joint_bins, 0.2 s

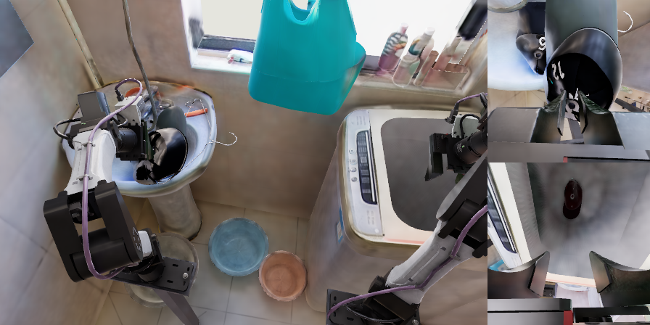R joints -27 104 89 -60 -12 -30, 339 -422 618, 33 7 -94, 9 -100 -4, 72. L joints 32 66 49 -38 27 17, 262 353 624, 66 -12 -74, 4 -98 19, 21. Camera -200 -7 1288, 58 12 -80, 19 -98 0

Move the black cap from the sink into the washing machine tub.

127 122 137 111 118 123 202 117 117 118 139 133 131 0
